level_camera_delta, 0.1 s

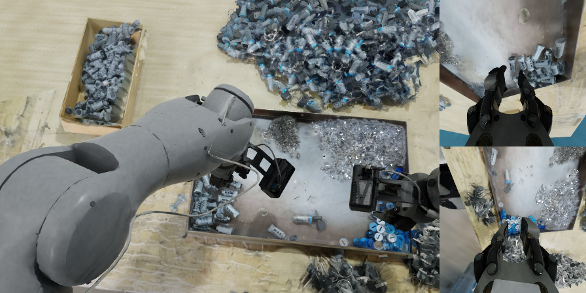R 284 757 173, -33 94 7, 21 0 98, 26. L 20 850 256, 9 99 -5, -51 0 -86, 22. Camera 890, 0 94 35, 100 0 0

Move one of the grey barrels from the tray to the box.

R500500500500500500502 L501514501500500500494
